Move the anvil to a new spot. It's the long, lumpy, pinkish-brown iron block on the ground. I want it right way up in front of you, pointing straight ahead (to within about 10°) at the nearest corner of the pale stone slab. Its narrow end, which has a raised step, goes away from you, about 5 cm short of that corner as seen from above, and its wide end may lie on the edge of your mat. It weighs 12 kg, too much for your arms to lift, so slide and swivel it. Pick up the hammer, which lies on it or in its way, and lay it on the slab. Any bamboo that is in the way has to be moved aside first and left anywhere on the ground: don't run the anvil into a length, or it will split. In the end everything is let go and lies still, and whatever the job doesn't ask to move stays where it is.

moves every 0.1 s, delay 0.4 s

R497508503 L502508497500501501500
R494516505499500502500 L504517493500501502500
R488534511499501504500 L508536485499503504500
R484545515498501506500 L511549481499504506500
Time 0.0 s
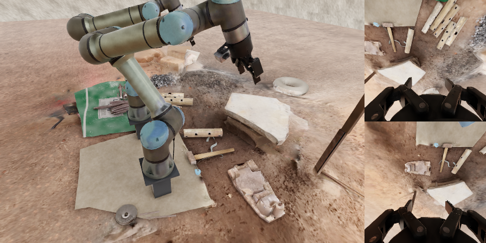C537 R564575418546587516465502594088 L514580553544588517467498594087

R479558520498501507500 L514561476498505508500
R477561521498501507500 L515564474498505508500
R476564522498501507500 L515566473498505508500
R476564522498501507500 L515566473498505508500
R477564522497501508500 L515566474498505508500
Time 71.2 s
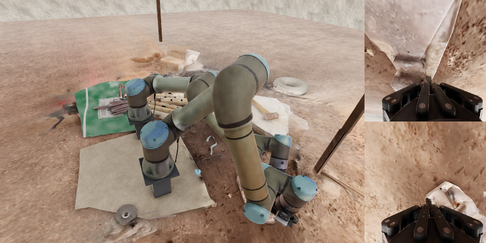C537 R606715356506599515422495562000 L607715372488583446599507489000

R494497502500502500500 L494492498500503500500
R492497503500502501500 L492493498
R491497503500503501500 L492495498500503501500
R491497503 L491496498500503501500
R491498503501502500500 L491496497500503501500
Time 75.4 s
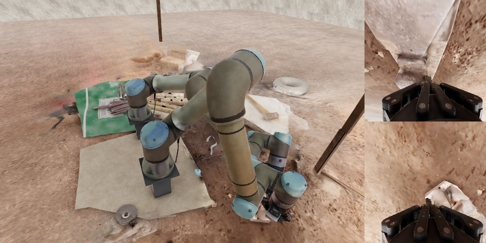C537 R600713357509599514427497568000 L602712373484584448598507481000

R500500500500500500500 L500500500500500500500
R500500500 L500500500
R507506498 L503501499
R506505500 L502500499
R504502499 L505499498
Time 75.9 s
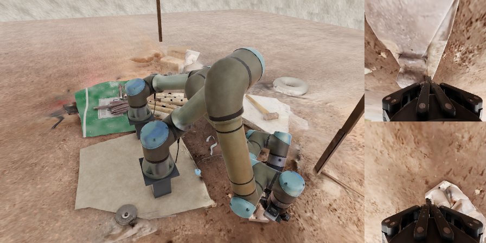C537 R598712357510599514429497570000 L601711373482584448597507478000

R502500499 L502501500
R501500498 L503500500
R501500498 L502500500
L501500500
hold
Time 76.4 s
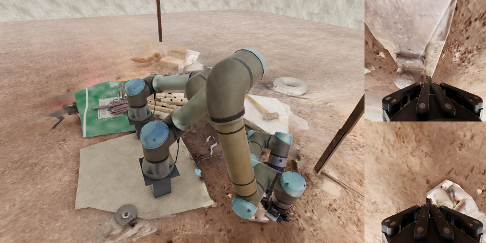C537 R600713356510599514428497570000 L602711373482584448597507479000

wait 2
R496503500508499508500 L499506500501501500500
R493505501516498517500 L497511499
R495503501514499514500 L497510499
R497501501506499506500 L497504499
R499500502 L498501501
L498500500
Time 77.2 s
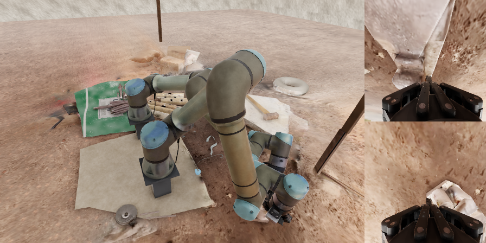C537 R599714356504598519428489569000 L602712373482584449597508478000

R500499501 L498498499
R499499502 L498497499
R498499503 L498496499
R498499503 L499495498
R498498502500501500500 L498494498500501501500
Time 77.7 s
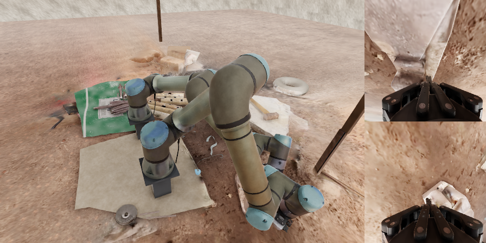C537 R598714356495596528429477566000 L601715373482584449597508478000

R497497502 L496494498
R495497502500502500500 L495493499500502500500
R493497503 L493494499499502500500
R492497503500502500500 L492494499499503500500
R500500500500500500500 L500500500500500500500
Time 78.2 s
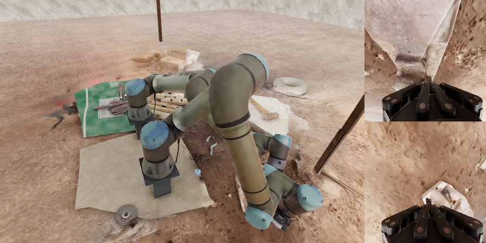C537 R598714357495596527429477567000 L601714373481584449597508478000

R500500500 L500500500
R507503498 L508504497
R503501500 L509503498
R504501499 L509503498
R501500500 L505503500
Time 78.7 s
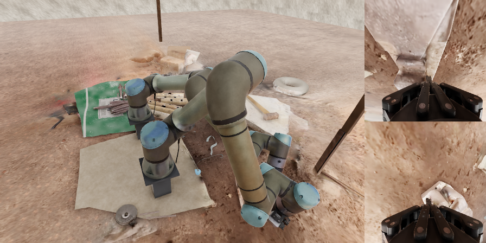C537 R596713357496596527430478568000 L600713373481584450597508476000

R502500499 L502500499
R502500499
hold
hold
hold
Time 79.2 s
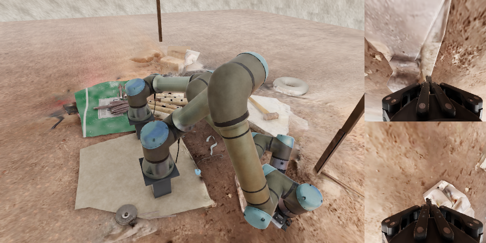C537 R598713356496596527430478568000 L603715372481584450597508477000

hold
R499502501 L495501501
R498504501 L490502501500500501500
R498503502 L490500501
R497501503 L494495499
R497499503 L497493500
R497498503 L496492499
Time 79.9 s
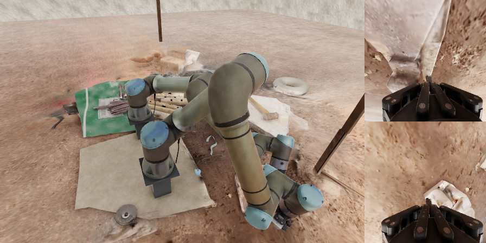C537 R598714356496596527430478568000 L602715373481584450597508477000

R498497502 L498492498
R498497503 L498493497
R498497502 L498493498
R497497502 L497493498499501500500
R495497502500501500500 L495493499
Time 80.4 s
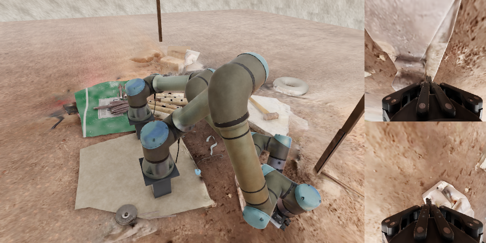C537 R597714357496596527430478568000 L600714373481584450597509477000

R494496503501502500500 L494494499499502501500
R493496503 L493494499
R500500500500500500500 L500500500500500500500
R500500500 L500500500
R505503499 L504503498
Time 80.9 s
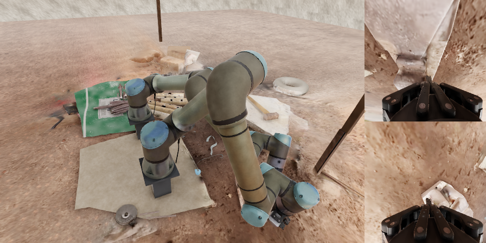C537 R596713357497596527430479568000 L600713373481584449597508476000

R504501499 L505501497
R504501498 L504502498
R502500498 L502501500
R501500498 L502500500
L502500500
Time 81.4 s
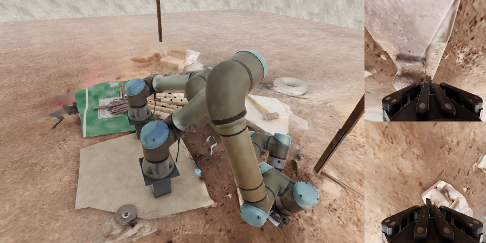C537 R596713357497596527431478569000 L600714373481584449597508476000

hold
hold
hold
hold
R499500501501501500500 L498499501501501501500
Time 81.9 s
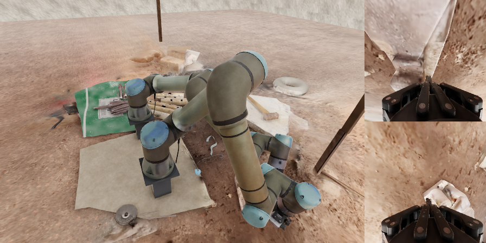C537 R597713357497596527431479569000 L601714373481584449597508476000

R497501502 L496499501
R497501502 L495498501
R497501502 L495497500
R498500501 L497496499
R498500502 L497496499
L499497498
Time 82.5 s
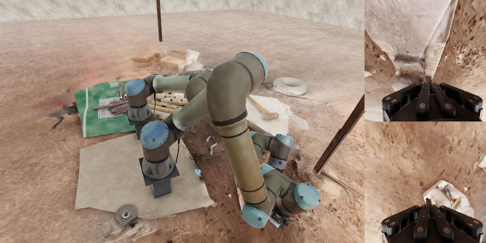C537 R596713357497596528431478569000 L600714373479584450597509476000

L499497498
L499498498
hold
hold
hold
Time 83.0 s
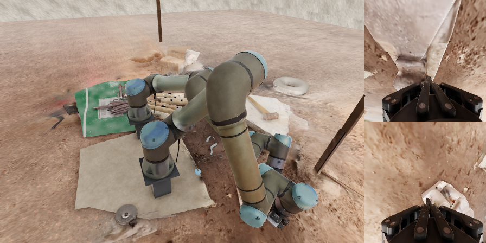C537 R596714358497596527431478569000 L599714373480584450597509476000

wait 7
R501501499 L502502499
R504503497 L505505498
R503502498 L504503498
R501500500 L500501501
R498498502 L497497502
R498497502 L498494501
R499497502 L499493499
R498498503 L499494498
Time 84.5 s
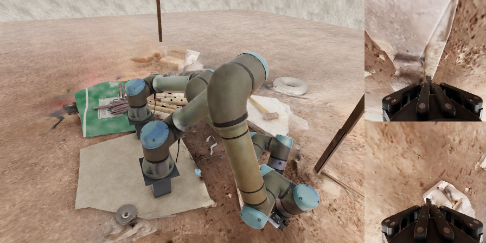C537 R596714357497596528431478569000 L600715373479584450597509476000

R497498503 L498495498
R496497503501501501500 L497495499499501500500
R494497504 L496495500
R493496504 L495495500499502500500
R493496504500501500500 L494495500500502500500
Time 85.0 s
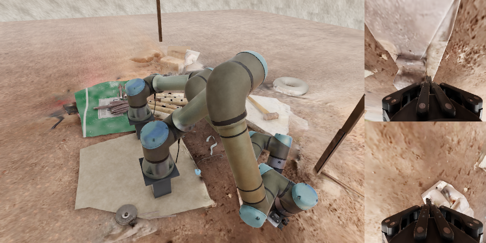C537 R596714358497596527431478569000 L599713373480584450597509476000

R500500500 L500500500500500500500
R500500500 L500500500
R502500500 L503505498
R504500499 L504502498
R505501498 L504503499
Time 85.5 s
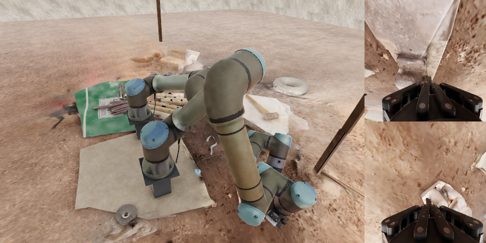C537 R595712357497596528432478570000 L598712373479584450596509475000

R503500499 L502501501
R503500499 L503501500
R502500499 L503501500
L502501501
hold
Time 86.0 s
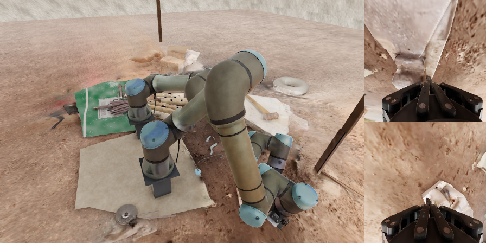C537 R595713357497596528433478570000 L599713372479584450596509475000

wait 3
R500503502500498500500 L500504501
R499506504 L500507501
R498505504 L499506501
R497501502 L498502501
R497499502 L497498500
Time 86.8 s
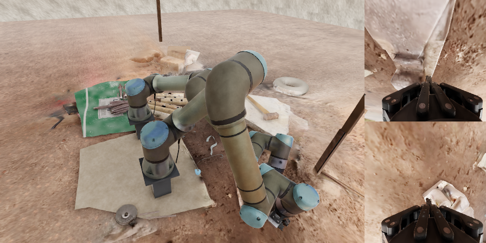C537 R596713357497596528432478570000 L600713373479584450596509475000

R498498502 L497496500
R498498502 L498494498
R497498503 L497493498
R496498503 L497492498499501499500
R495497503 L497493499
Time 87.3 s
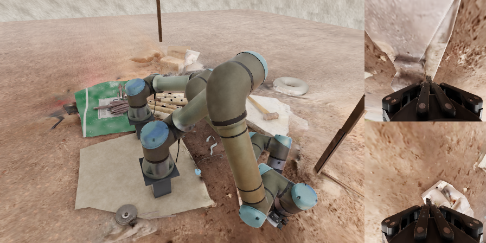C537 R595714358497596528431478569000 L599715373479584450596509475000

R493497504 L495494499499502500500
R492496504500501501500 L495494499500502500500
R491497504500502501500 L494494499
R492497504 L494495499500502500500
R491497504501502501500 L494495499
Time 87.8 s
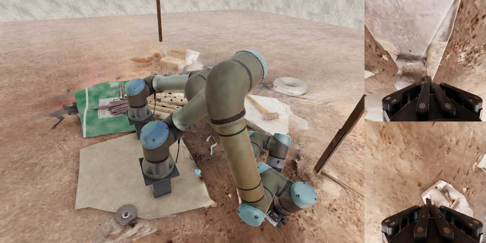C537 R595713358498596527431479569000 L598713373480584450596508474000

R500500500500500500500 L500500500500500500500
R500500500 L500500500
R508507499 L502501499
R507504499 L503500498
R504502498 L505499497
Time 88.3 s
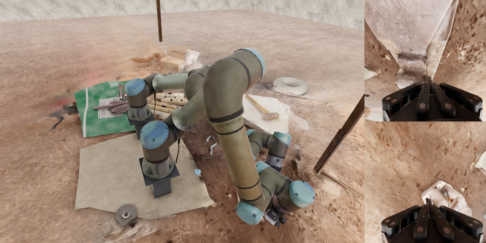C537 R593712358498596527433479571000 L597711374479584450596508472000

R501500498 L502501500
R502500498 L503500500
L502501500
hold
hold
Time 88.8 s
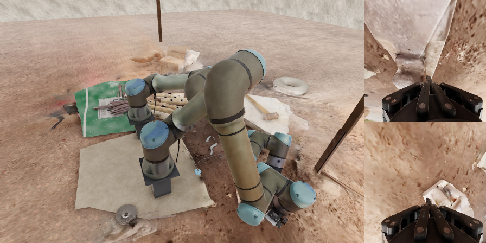C537 R595713358498596527432479570000 L598712373479584450596508473000

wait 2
R501500501501487500500 L501501496497501500500
R503500502502474500500 L501502493494501501500
R503500504503466499500 L498503491492501501500
R501500505503468499500 L496503493493500502500
R498500504502481499500 L495502496496500501500
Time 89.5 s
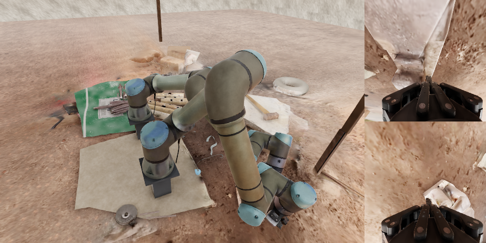C537 R595713358497596527431479569000 L599712373479584450596508473000

R497500503500492500500 L496502500
R497500502 L497500501
R498499501 L498498500
L499497499
R498499501 L499498500
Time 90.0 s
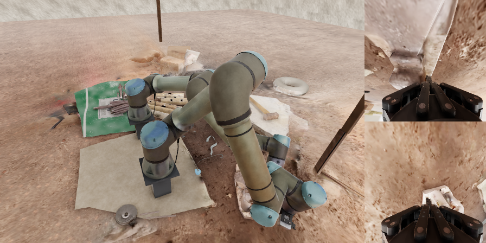C537 R595713359487595527409478536000 L598713370477579443596507471000

R498499501 L499498500
R498499501 L499498500
L499498499
L499498499
L499498499
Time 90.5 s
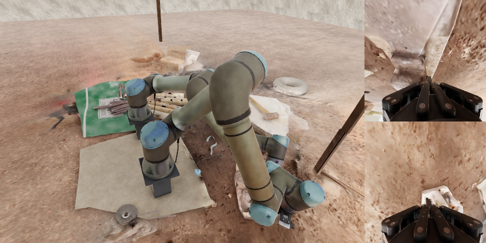C537 R595713359487596527409478536000 L597714371477579443596507471000

L499498499
L499498499
L499498499
L499498499
L499498499
L499498499
L499498499
L499498499
R500501500 L502500498
R502502499 L506502497
R501501500 L504501498
R499500501 L499500501
R497498502 L495496501
R497497502 L496491499
R496497502 L496491498
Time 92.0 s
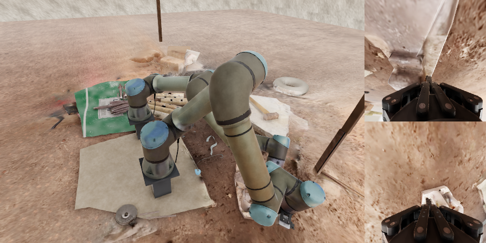C537 R595713359487595527409478536000 L598714370477579443596507471000

R494497503501501500500 L495492499
R492496503 L495493500500502500500
R491496504501502500500 L493493500
R491496505500502501500 L493494500500503500500
R500500500500500500500 L500500500500500500500
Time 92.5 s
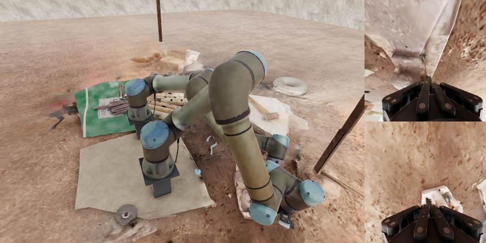C537 R595713359488596526409478536000 L597713371477579443596507471000

R500500500 L500500500
R509507498 L508504496
R507505499 L508504497
R504502499 L509503498
R502500500 L505502500
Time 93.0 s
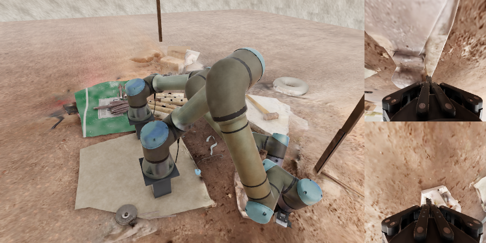C537 R593711360488596527410478538000 L596712371476579443595506469000

R502500500 L502500500
R502500500 L501500499
L501500500
hold
hold
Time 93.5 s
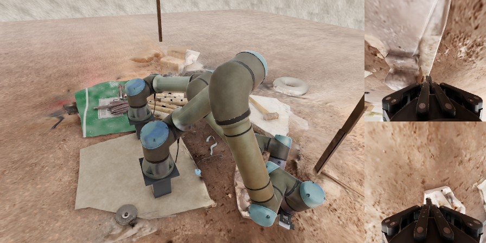C537 R595713359488596527410478537000 L599713370477579443595506470000

hold
R497500502500501500500 L494500502
R494501504 L488500504500500501500
R493500504 L488499504
R496498502 L493496500
R497497501 L496497499
R497497501 L496498498
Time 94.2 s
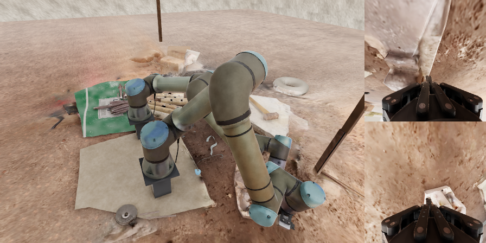C537 R595713359488596527410478537000 L598714371477579443595507470000

R496497502500501500500 L497498499
R495497502 L496498499
R494497503501502501500 L495498499500501500500
R493497503 L494498499500502501500
R492497503501502501500 L493498499
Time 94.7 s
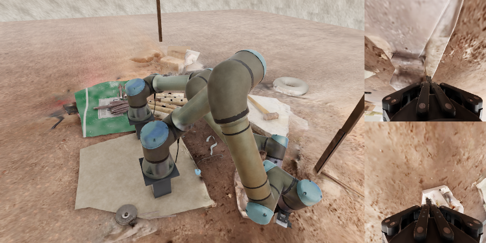C537 R594713360489596527410479538000 L596714371476579443595507470000

R492497503 L492498500500502501500
R492497504500502501500 L493498500500502500500
R493497504 L493498499
R492497503500502501500 L493499499500503500500
R492498503501502501500 L492499499
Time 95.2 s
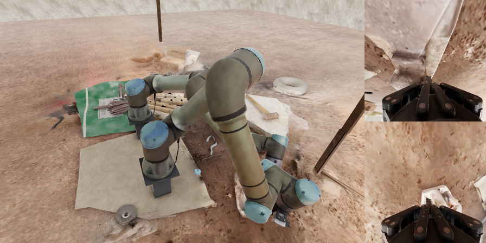C537 R592711360489596527411478540000 L595714372476579444595507469000

R492498504 L492499499
R492498504501502500500 L492499500500502501500
R492498504 L492500500
R492498504500502501500 L491500499500503501500
R500500500500500500500 L500500500500500500500
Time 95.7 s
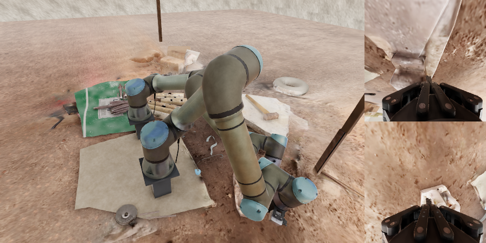C537 R590710361489596527412478542000 L593713372475579444594506466000

R500500500 L500500500
R506503498 L507500497
R504501499 L507498497
R504501498 L506499498
R502500499 L501501500
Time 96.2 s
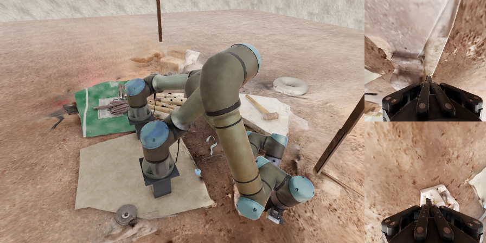C537 R588709361490596527413479544000 L593713373474579444593506465000

R502500498 L502500500
R502500499 L502500500
hold
hold
hold
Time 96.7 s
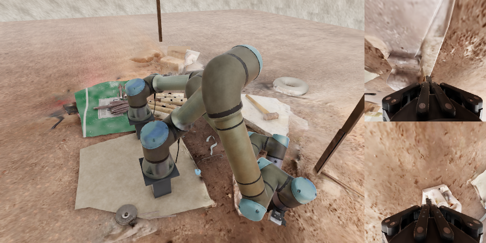C537 R590710361490596528412479543000 L594713372474579444593506465000

hold
R499506501 L496500500
R497512502 L492500500500500501500
R496509503 L492500500
R496503503 L495496499
R496498502 L496497499
R497498502 L496497499
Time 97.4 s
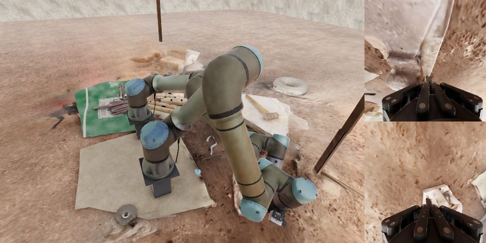C537 R590711361490596528412479543000 L594714372474579444593506465000

R496497502 L497497499
R495498502 L496497499
R494497503500501501500 L495498499500502500500
R493497503 L495498500
R492497504500502501500 L494498500
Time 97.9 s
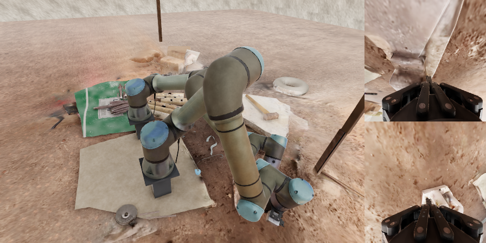C537 R589712361491596527412479543000 L592714372473579444593507465000

R492498504 L493499500500502501500
R492498504501502501500 L493499500
R492498504 L493499500500503501500
R492498504501502501500 L493499500
R493499504 L494500500
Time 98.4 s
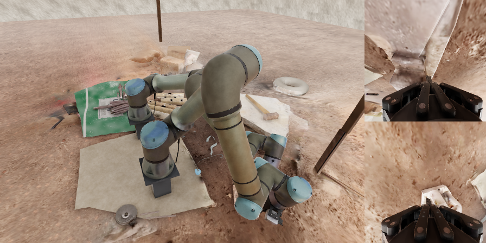C537 R588711362491596527413480545000 L591713373473579445593507464000

R495500503 L495500499
R496500503 L496500499
R496500503 L496500499
R496500503 L496500499
R496501503 L496500498
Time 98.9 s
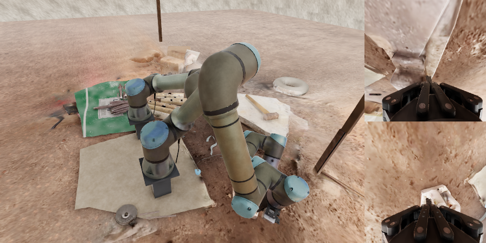C537 R586710362492596527414479547000 L590713373471579445592507461000

R497501503 L497500498
R497501503 L497500498
R497501503 L496501498
R497501503 L497501498
R497501503 L497501498
R497501503 L497501499
R497501503 L497501499
R497501503 L497501499
R495500503 L496500499
R494499504 L496500500
R493499505 L495500500
R492499505 L494500500500501500500
R491498506501501501500 L493500501
R491498506501502501500 L493500501500502500500
R500500500500500500500 L500500500500500500500
R500500500 L500500500
R507504497 L509500496
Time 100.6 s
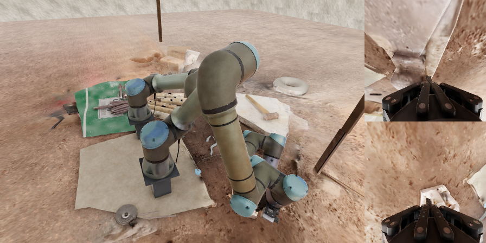C537 R585709363492596527414480547000 L589713374471579445592506461000

R503502499 L507500497
R504501498 L504501498
R502500499 L501500500
R502500498 L502500500
R501500499 L502500500
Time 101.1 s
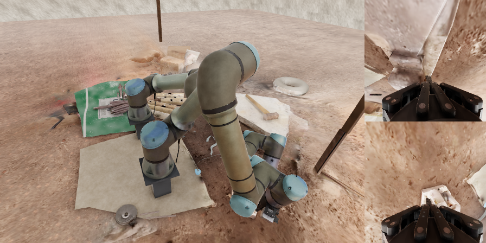C537 R585710363492596527414479547000 L590713373471579445592506461000

hold
hold
hold
hold
R499505500500501501500 L497500501501501500500
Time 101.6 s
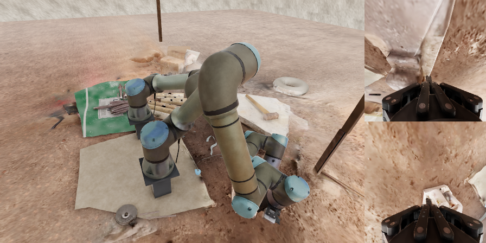C537 R586710362492596527414479547000 L591713373471579445592506461000

R498510502501501501500 L494500501501502501500
R497509502 L493500501
R497503502 L495498500
R496499502 L497497500
R497499502 L497497500
R497499502 L497497499
R497499502 L496497499
R495498503500501500500 L497497499
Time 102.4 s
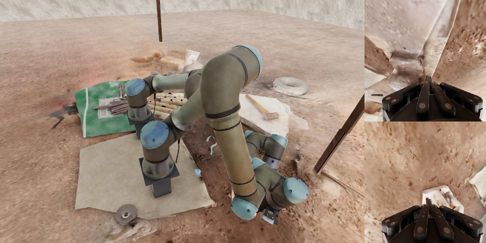C537 R585712363491596528415478548000 L589714374470579447591508459000

R494498504 L496497499
R493498505501502501500 L495498500500502500500
R492498505 L494498500
R491498506501502501500 L493498500
R491498506501502501500 L493499500500502500500
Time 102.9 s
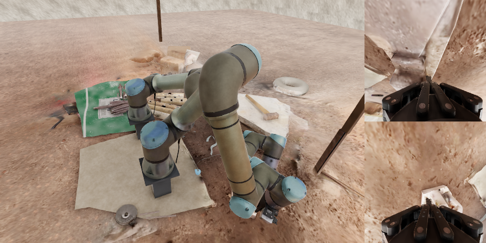C537 R585711363492596527415479548000 L588713374470579446591507459000

R491498507 L493499500
R500500500500500500500 L500500500500500500500
R500500500 L500500500500500500500
R508504496 L506500497
R505502498 L505500498
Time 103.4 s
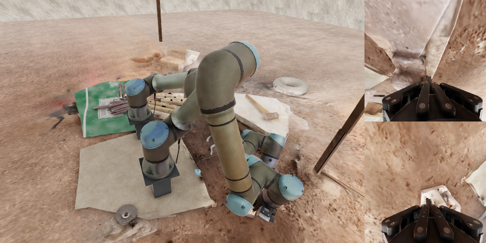C537 R583710363493596527416479550000 L587713375470579447590506457000

R504502498 L505500498
R501501500
L502500499
R501500500
hold
